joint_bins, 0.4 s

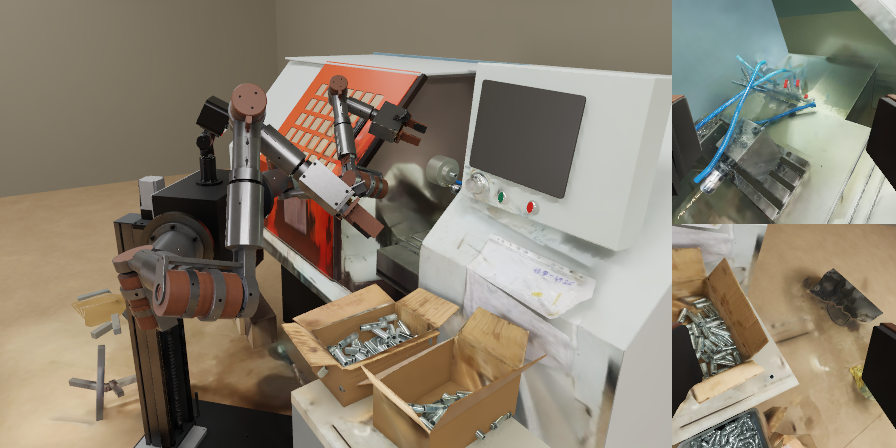R joints 15 40 61 -107 65 130 15, 595 -426 497, 79 0 -62, 29 -88 37, 72. L joints -18 108 60 108 -129 122 64, 589 410 505, 93 0 -36, -13 -94 -32, 72. Torso joints 495. Base. Head 16 28. Camera 757 -1311 832, -23 91 -34, 97 25 0

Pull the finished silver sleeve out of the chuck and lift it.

128 128 128 128 128 128 128 254 124 124 112 118 147 119 130 254 128 128 128 128 128 128
